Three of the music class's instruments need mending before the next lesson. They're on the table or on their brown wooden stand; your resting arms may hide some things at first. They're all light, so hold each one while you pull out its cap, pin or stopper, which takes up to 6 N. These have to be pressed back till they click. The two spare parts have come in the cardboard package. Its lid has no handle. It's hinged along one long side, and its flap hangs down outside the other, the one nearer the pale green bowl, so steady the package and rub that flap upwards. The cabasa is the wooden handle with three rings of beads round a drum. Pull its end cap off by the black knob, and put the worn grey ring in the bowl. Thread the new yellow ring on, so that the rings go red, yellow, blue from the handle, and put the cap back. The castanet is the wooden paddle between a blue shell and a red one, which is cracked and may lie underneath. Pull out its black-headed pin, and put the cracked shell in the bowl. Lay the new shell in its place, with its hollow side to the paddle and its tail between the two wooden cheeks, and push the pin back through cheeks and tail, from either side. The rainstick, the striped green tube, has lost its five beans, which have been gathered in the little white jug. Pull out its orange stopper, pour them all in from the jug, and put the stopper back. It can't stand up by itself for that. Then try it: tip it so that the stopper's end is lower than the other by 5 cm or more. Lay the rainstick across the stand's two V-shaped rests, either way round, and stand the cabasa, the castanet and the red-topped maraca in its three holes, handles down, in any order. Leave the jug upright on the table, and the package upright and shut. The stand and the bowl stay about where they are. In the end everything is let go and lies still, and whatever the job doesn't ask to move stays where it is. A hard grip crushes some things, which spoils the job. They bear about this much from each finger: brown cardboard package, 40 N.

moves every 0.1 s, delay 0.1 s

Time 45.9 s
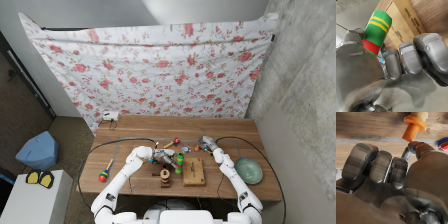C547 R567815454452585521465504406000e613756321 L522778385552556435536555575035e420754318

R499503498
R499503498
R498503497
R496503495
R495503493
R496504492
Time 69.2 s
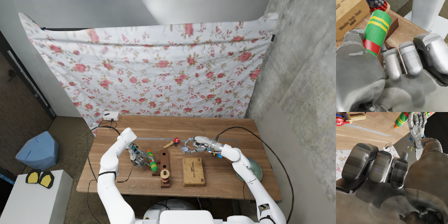C547 R536749402426564479524497403036e631747305 L477799400585515449464587466034e432713353

L510520495503515512490e532491513
L505521494503516513490
L501523494502512510490
L503523494501508507490
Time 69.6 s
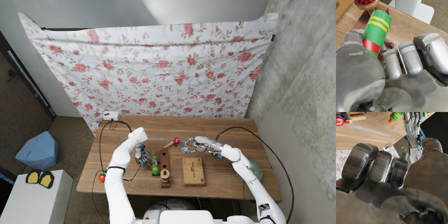C547 R536749402426564479524497403036e631747305 L481807398570529434446581478034e444712358

L501521495501506505490
L502517496501505504490
L501512498501504503490
L501510499
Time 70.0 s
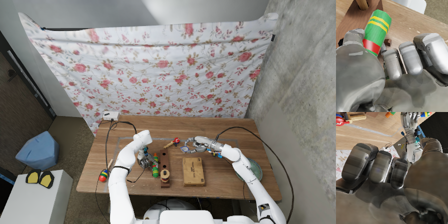C547 R536749402426564479524497403036e631747305 L481814396562534430439577483034e449715358

L500509500
L500509500
L500508499e509502501
L501507499e509501501
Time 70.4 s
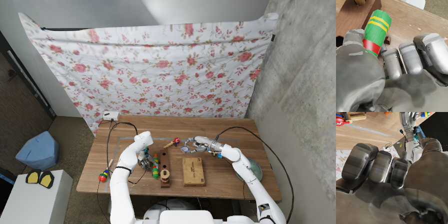C547 R536749402426564479524497403036e631747305 L482817396562535429438577484034e451717358

L496505502
L497504503
L500503501500500500520
L501502499500500500520
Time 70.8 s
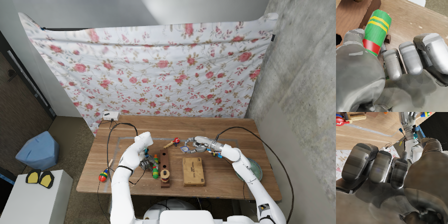C547 R536749402426564479524497403036e631747305 L481819396561535429438577484034e453717358

L500501500500500500518
hold
hold
hold
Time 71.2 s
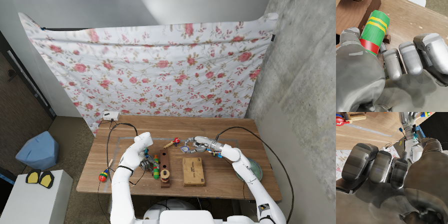C547 R536749402426564479524497403036e631747304 L481820396562535429438577484048e453718358

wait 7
R512508500 L493494503
R525517500500501498500 L486489506
R531524501499503497500 L481487510
R531524500500503497500 L483485510504502499494
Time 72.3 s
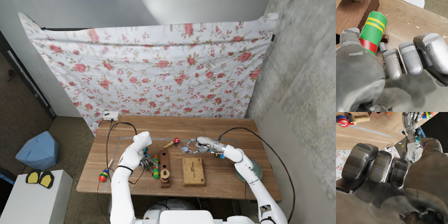C547 R541752402426565481523497403036e632747302 L479817397561534429438577484048e452716358

R531525500500502497500 L486483509506505497494
R531525501499502498500 L490480507507505495500
R531525500499502498505 L496480506508506495500
R531525500500502497505 L500480504509507494500
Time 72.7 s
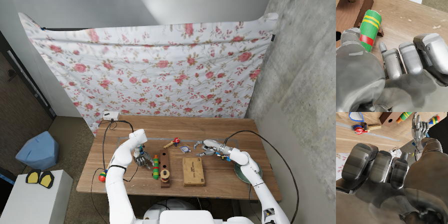C547 R553760403428567483521497402037e634746298 L473812400558538428440580494046e443710358

R529525500500502497500 L503480504509508494500
R529526500499503497500 L505481502509508494490
R529528500499503497500 L507482500510508494490
R528527500500502497500 L509483499510507494500
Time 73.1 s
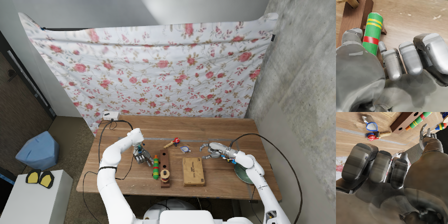C547 R564769403431570485518497402040e635746295 L474806401553543427446584511037e432703354

R526528500500503497500 L512484499509507494492
R525530500500503497500 L515485499509508494492
R523530499499503497500 L516486499509508494500
R520531500499503497505 L518489499510508494495
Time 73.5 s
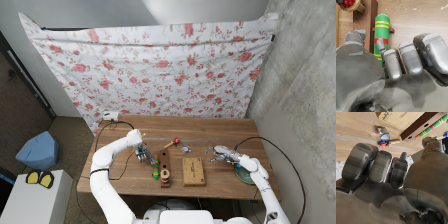C547 R575780403434574488515498401040e634746294 L478801401549549428455585527026e424699350

R516534500500503497505 L521491499510508494494
R514535499500503497500 L521491498509508494500
R510536499500503497500 L523493499509507494500
R506537500500503497500 L524496499510507495500
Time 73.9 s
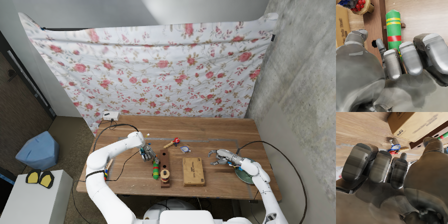C547 R582792404438578492511498401044e633749293 L486798401545555430465583543021e419698347

R502537499500503497500 L525497497509508495500
R497536500500503497505 L526500496509508494489
R493536500501503497505 L527502498509508494489
R491537498500503497500 L527503497508508495500
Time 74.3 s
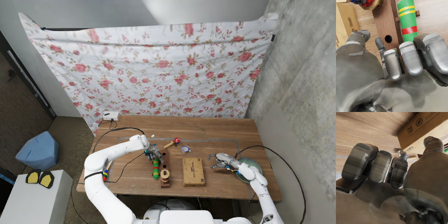C547 R583806404442581495506499400047e630752293 L496797401542561433476579557011e417699346

R489536498500503497500 L527505497509508495500
R486537498500503497500 L529507497510508494500
R485536498500502497500 L527508496508507494500
R490522498 L529512496509509494500
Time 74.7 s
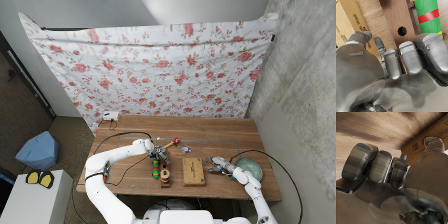C547 R579820405447585499502500400048e627756292 L506800401539567437488571569008e418703346

R495507499 L533515496512510493500
R498499502 L523511495508507495500
L518513494506506496491
L517514499508507495491
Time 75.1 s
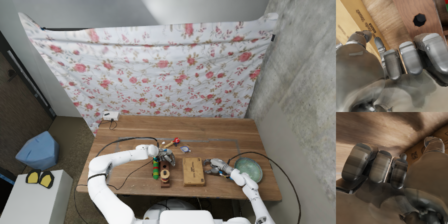C547 R578824404447585498502499400048e626758292 L517804400538573443502561579004e419708346

L517515497507507495500
L509512497504504498500
L507509498503503498500
L507508500504503497500
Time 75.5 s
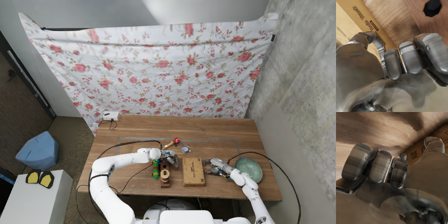C547 R577824404447585499502499400048e625758292 L522808400537576446511554584000e421713347

L506509499504503498500
L505509498503503499500
L505507499503502498500
L504507500503502498500
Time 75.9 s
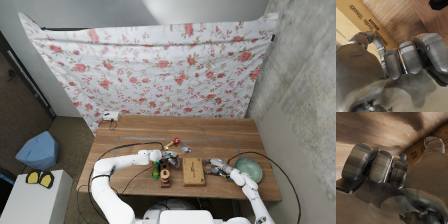C547 R577824404447585499502499400048e625758292 L525811400537578449517549586000e422715347

L504508499503502498500
L504506499502502499500
L501504499
hold
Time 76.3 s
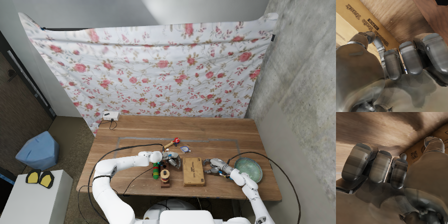C547 R577824404447585499502499400048e625758292 L527813399537578451520545587000e423718347

hold
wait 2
Le496513493
Le492526486
L502498501e492533481
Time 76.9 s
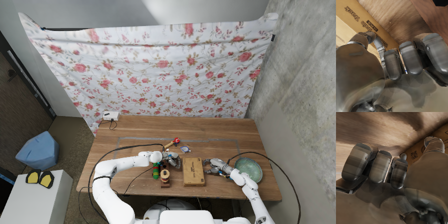C547 R577824404447585499502499400048e625758292 L526814399536579450520545587000e422720346

L502497501e494535480
Le496537478
L494503501e498539476
L493504502e500541474
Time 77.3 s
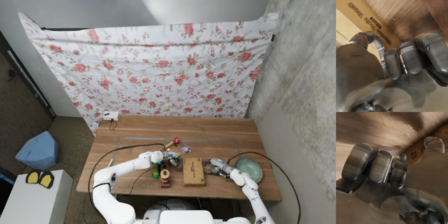C547 R577824404447585499502499400048e625758292 L528812399537578450522545587000e421731340

L492502503e504543472
L493501503e508546470
L493501503e512548468
L492502503e516549467
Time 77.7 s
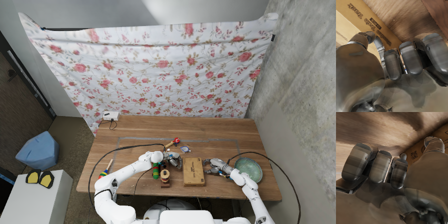C547 R577824404447585499502499400048e625758292 L529813399537579450522545587000e423742334

L490503504499497501500e519548466
L486505505499496501500e522547465
L484506505499495501500e525544465
L484507503498496501500e527540468
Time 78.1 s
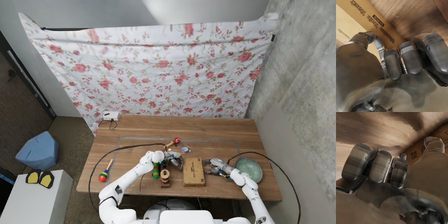C547 R577824404447585499502499400048e625758292 L530811399536579451524543587000e428753328

L487507502498497501500
L488507502498497501500
L485508502499497503500
L486508501499497503500
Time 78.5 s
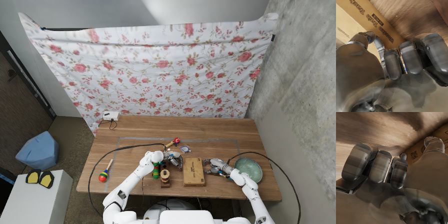C547 R577824404447585499502499400048e625758292 L530811399538578451523544587000e433759323

L486507500499498503500
L486507501499498503500
L489504504
L492502505
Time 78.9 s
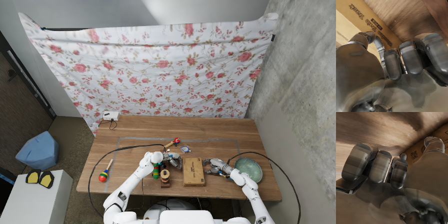C547 R577824404447585499502499400048e625758292 L528813398537578450522545587000e433761322

L494501503
L496501501
L498500501
hold
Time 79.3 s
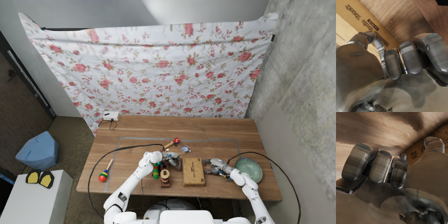C547 R577824404447585499502499400048e625758292 L526813399537578451520545587000e434761321

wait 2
R496502500 L503505500
R493504501 L505510500
R491505501 L506512499
R493504501 L505511498
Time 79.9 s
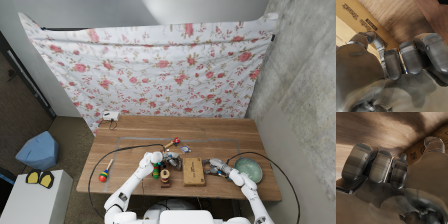C547 R576825404447585499502499400048e625759292 L527815400538579451520545587000e435762321

R495503501 L505509499
R494501501 L506507499
R493500500 L507504499
R492500500 L507503499
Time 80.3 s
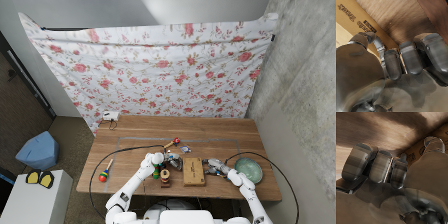C547 R573826405447585499502500400048e624760292 L529818400537579451520545587000e436762321

R494501498 L505502500
R494501497 L505502498
R494501496 L505502497
R494501496 L504502497
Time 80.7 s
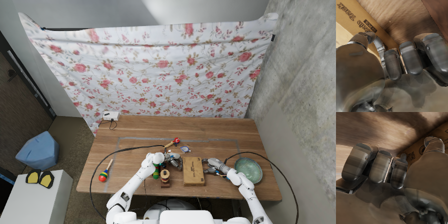C547 R573825406448585500501500400048e624760292 L530818401537579451519545587000e437763322

R494501496 L504502496
R494501496 L504501496
R494501496 L504501496
R494501496 L504502496
R494501496 L504502496
R494501496 L504502496
R494501496 L504501496
R494501496 L504501496
R494501496 L504502496
R494501496 L504502496
R496493496 L504502496
R498485496 L504501496
R499478496 L504501496
R498475497 L504501496
R496476497 L504501496
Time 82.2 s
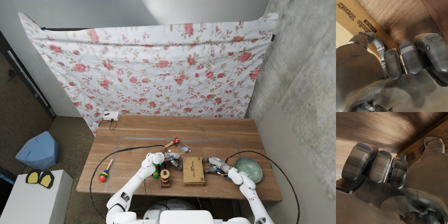C547 R574821406448585499500499400048e625758291 L530818401537579451519545587000e437763322

R495476497 L504501496
R494477496 L504501496
R493477496 L504501496
R491478496 L505501496
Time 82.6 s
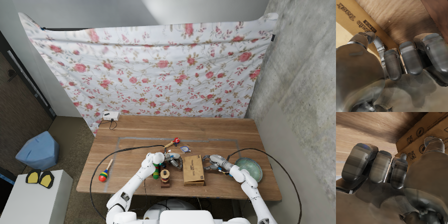C547 R574812406448585500500499400048e628756289 L530818401537579451519545587000e437763322

R490478495 L505501496
R489478495 L505501496
R489479495 L505501495
R488480495 L505501495
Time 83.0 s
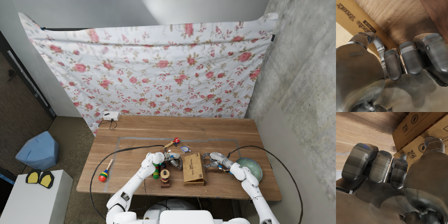C547 R573803406447585500500500400048e630754287 L530819401537579451519545587000e437762322

R488481495 L505501495
R487482495 L505501495
R489485495499499499500 L505500495
R491490495 L505500495
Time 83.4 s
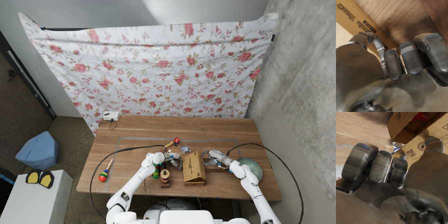C547 R569795406447585500500500400048e631752287 L530819401537579452519545587000e437763322

R496492495 L504500495
R500494495 L503501495
R502495496 L501501497
R503496497 L498500500
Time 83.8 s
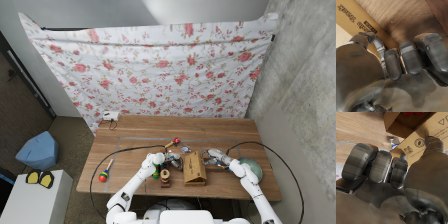C547 R568791405447585499501500400048e632751286 L531819400537579451520545587000e437763321

R504495498 L495500502
R505494499500500499500 L494501502
R504496499 L494501503
R503498499 L494500504
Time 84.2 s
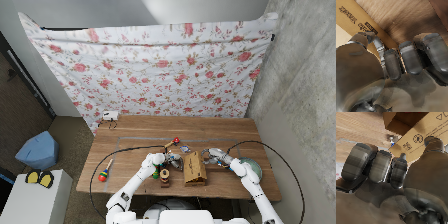C547 R569789405448585499501500400048e633751286 L531819399537578450521545587000e437763321

R502501498 L494500504
R501501499 L494500504
L494500505
L496499504
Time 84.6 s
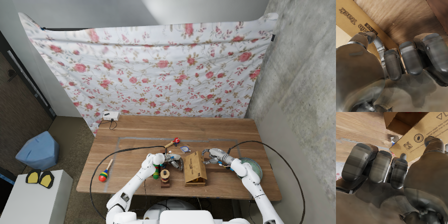C547 R569789405448585499501500400048e633750286 L531819399537578450521545587000e437763321

L497500503
L498500502
hold
hold
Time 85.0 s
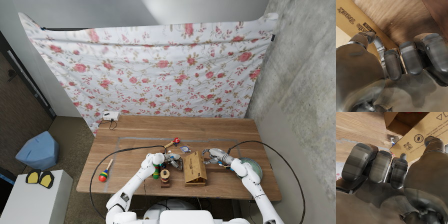C547 R569789405448586499501499400048e633750286 L530819399537579451520545587000e437763321

hold
R511511500
R522521501500499501500
R522521502
R516523503
R512526504501499501500
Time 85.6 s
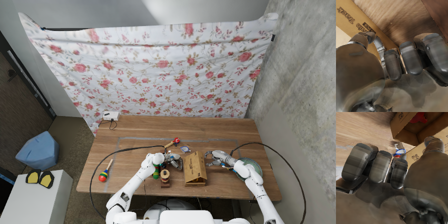C547 R576795405448585498502499400048e633751287 L530819399537579451520545587000e437763321

R499522502500499500500
R485511502
R475485502501500496500
R475469501501500493500
